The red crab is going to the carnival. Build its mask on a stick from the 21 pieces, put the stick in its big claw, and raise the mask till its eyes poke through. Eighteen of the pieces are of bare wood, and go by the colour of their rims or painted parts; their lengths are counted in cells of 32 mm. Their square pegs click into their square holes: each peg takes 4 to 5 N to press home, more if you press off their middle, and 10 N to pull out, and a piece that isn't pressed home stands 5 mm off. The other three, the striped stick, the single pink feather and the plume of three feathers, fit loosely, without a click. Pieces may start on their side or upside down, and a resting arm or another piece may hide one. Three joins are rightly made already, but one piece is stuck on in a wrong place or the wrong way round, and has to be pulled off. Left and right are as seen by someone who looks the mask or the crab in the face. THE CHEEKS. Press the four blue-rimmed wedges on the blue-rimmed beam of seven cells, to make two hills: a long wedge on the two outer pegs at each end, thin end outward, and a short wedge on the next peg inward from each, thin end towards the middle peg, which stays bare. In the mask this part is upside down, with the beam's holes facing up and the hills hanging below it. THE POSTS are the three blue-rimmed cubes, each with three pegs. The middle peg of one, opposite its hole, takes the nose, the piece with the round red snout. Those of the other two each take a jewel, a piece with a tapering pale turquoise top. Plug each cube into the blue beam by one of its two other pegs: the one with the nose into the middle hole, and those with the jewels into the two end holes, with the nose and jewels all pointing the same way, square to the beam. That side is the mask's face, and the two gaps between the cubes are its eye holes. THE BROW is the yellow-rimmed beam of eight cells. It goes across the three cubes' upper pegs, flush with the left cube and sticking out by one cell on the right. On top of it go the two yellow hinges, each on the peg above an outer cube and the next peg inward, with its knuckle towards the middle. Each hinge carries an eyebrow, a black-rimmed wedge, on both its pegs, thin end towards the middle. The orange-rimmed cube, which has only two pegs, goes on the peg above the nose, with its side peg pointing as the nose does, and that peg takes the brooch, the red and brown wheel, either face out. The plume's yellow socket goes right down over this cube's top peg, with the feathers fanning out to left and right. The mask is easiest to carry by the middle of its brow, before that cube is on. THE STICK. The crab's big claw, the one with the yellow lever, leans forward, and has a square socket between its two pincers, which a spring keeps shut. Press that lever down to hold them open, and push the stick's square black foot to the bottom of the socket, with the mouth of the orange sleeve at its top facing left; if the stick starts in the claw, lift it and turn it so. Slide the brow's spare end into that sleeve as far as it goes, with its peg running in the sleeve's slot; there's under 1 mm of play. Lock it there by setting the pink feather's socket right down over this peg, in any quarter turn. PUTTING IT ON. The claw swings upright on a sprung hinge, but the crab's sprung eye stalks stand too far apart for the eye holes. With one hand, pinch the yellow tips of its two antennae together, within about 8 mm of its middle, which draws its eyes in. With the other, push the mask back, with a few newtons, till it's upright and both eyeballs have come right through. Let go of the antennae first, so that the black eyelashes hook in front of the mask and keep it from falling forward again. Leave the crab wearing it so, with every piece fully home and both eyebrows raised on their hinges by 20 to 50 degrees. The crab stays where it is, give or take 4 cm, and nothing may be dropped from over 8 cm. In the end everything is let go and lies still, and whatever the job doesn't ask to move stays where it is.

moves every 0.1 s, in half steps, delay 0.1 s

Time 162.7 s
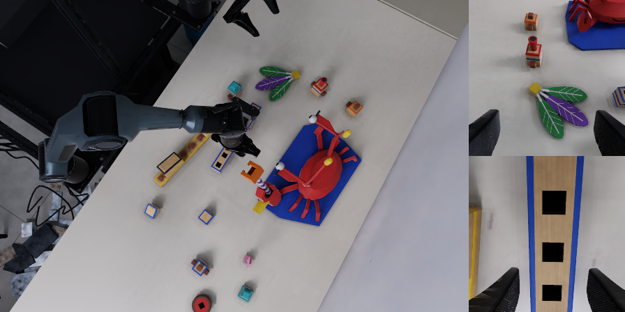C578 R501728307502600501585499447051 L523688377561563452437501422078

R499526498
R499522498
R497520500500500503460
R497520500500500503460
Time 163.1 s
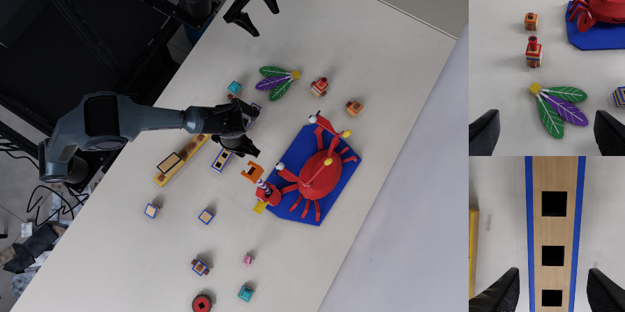C578 R501729307502600501585499447044 L523688377561563452437501422078

R497516500498500501464
R497514500500500500470
R499514498500500500470
R499516498498500501470
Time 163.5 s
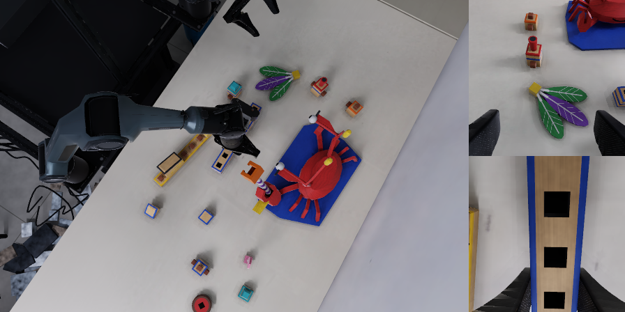C578 R501729307502600500585499447031 L523688377561563452437501422078

R499516498
R499514498
R499514498
R499514498
R499514498
R499514498
R499514498
R499514498
R500512500
R500512500
R499512498
R499512498
R500512500
R499510498
R499508498
R497496500
R497482500
R492458503503498500490
R489436508506496498490
R472406523517488493490
R461384538527482486490
R445378550535478480490
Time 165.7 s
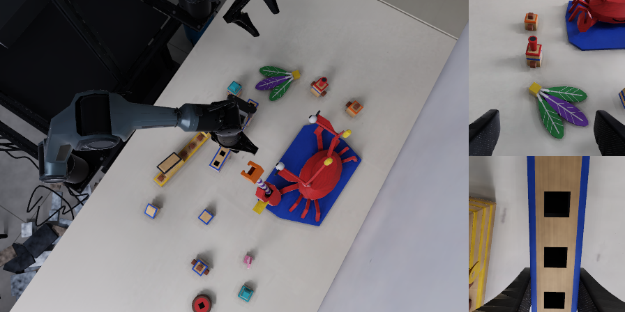C578 R497720310503600505588500452031 L523688377561563452437501422078

R437380553537478476490
R433386551537478473490
R436388548537478469490
R434390545536480464490
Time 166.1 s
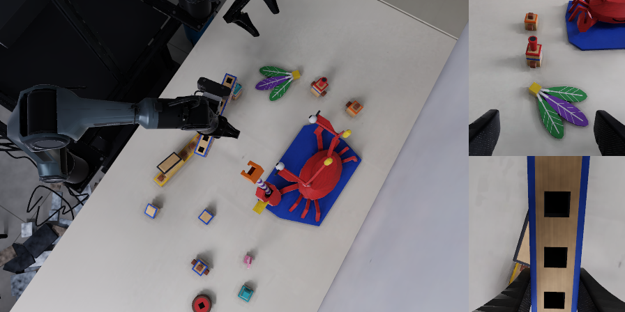C578 R485704317511596525593498464031 L523688377561563452437501422078

R431394545535480463490
R429400541534482461490
R428406540532482459490
R433414533530486459490
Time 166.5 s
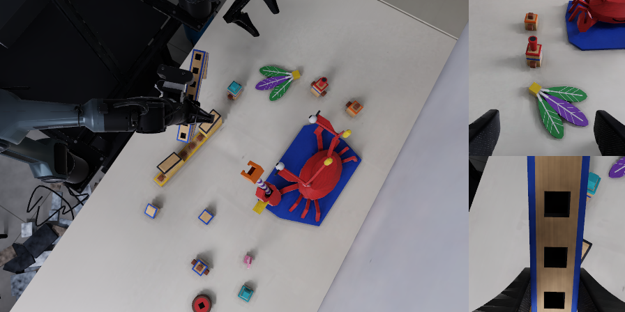C578 R472690324524587543595487473031 L523688377561563452437501422078

R436422531528488460490
R458438523522492469490
R476454515515496477490
R493466507511500485490
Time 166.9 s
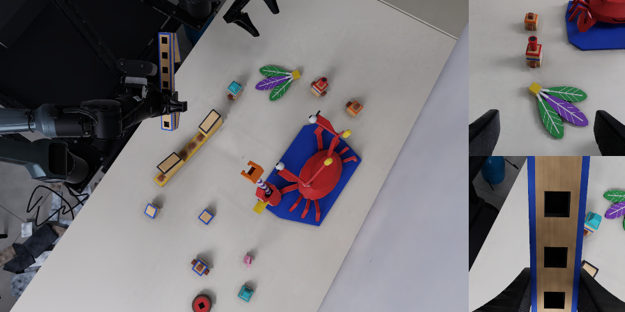C578 R463683327533578553594475478031 L523688377561563452437501422078

R501474504507502490490
R502476503507502493490
R502476503505502494490
R502476503505502494490
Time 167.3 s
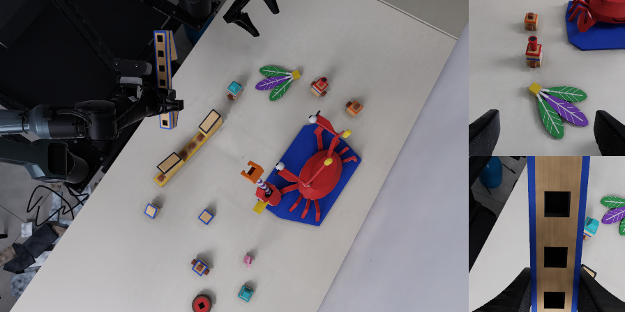C578 R462682328535576554594473478031 L523688377561563452437501422078

R502476503505502494490
R502476503505502494490
R502476503505502494490
R502480503506502495490
R502482503506502495490
R502482503505502496490
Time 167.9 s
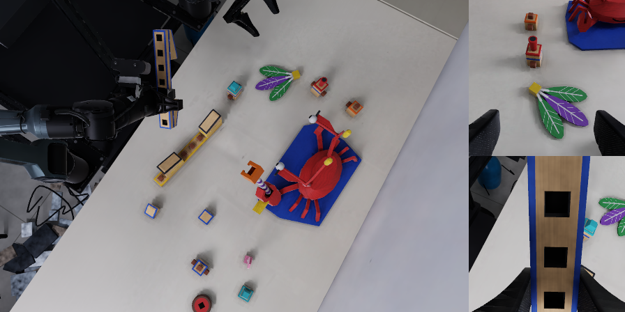C578 R462681328536576555593473477031 L523688377561563452437501422078

R502484503
R502484503
R502484503
R502484503
R502484503
R502484503
R502486503
R501488502
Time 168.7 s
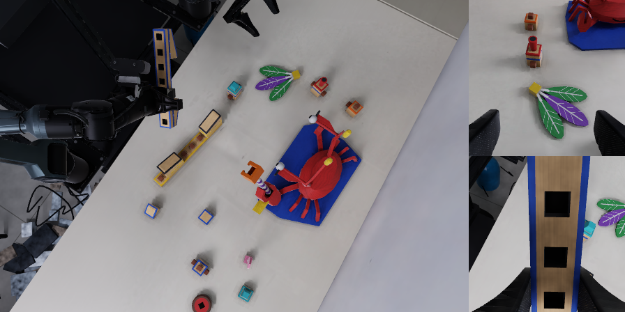C578 R463681328536575555593472477031 L523688377561563452437501422078

R501492502
R501494502
R501496502
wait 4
R500498497502502499490 L502498499500502497500
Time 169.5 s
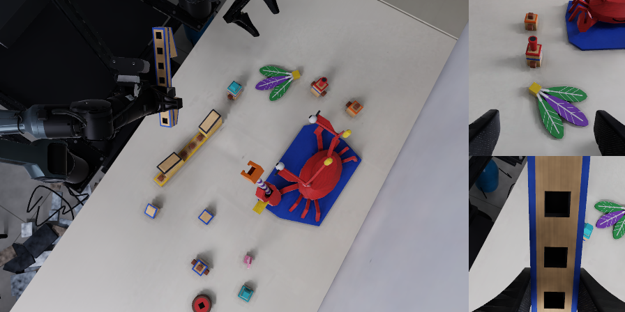C578 R463680328537574556593471477031 L523688377561563452437501422078

R501498494500502497490 L502494496
R505500479494508492490 L509482486499510488500
R509504464489514488490 L514470475499514481500
R514508443483522483490 L522456465499522468500
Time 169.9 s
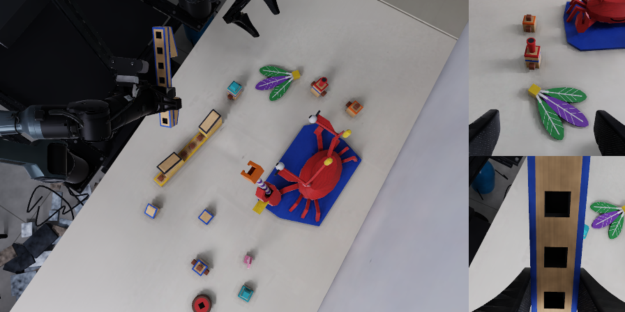C578 R463679327540573555592469474031 L524688376561562450435504425078

R519512427476526480490 L529446462499522464500
R528514419474530477490 L534442461504522458473
R533514415471530477490 L538444463505520455473
R540512412471530477490 L539450469506516457486
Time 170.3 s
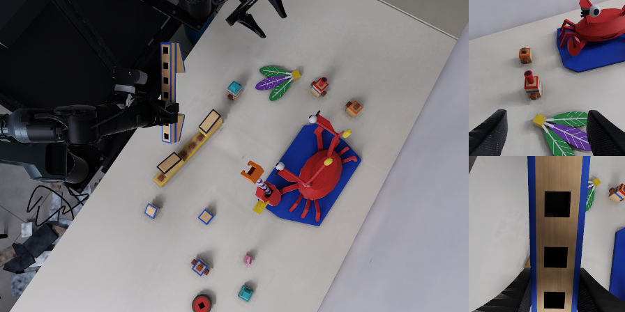C578 R467680315557573537582454466031 L529681370566549443428520434053

R543512410471530477490 L537454473509516454500
R532508435480520482490 L524466482507510468500
R533506437479518481490 L522472482507510468500
R540504432478518479490 L522476482508510467500
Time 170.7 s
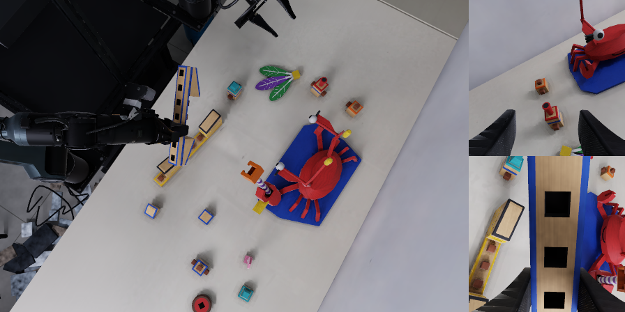C578 R472681305568571522572442462031 L533675366570539440429538441052

R534504444480516482490 L518480484507508473500
R541504441478514479490 L514480482511512470500
R549506438474514477490 L514480478513514466500
R558504436472510471490 L508480470514518461500
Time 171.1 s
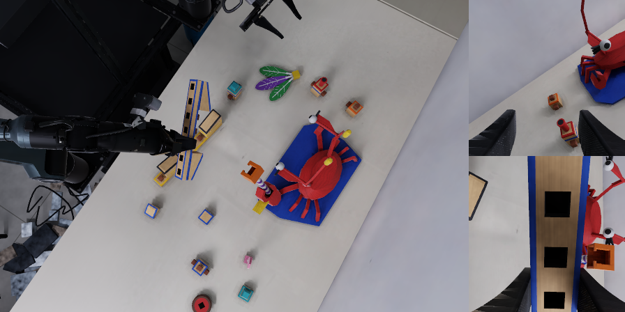C578 R479681295578563507560429464031 L536672363573530438434554448052

R562500443471506467490 L504480465514522458500
R560496464474496464490 L495482459512526459500
R558494481474488464490 L486484453510528463500
R547496508480478465490 L475488451507532465500
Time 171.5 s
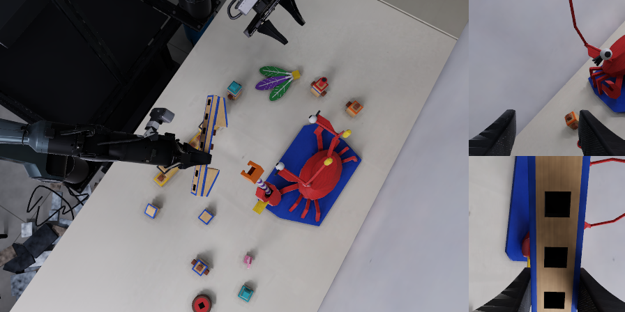C578 R489680287588547497545415474031 L536670357569519430442573463052

R541500530487468468490 L469492451507532468500
R527508552495462472490 L458496449506536471500
R517512564501458477490 L452498451506538471500
R502518575506454484490 L442502450506540474500
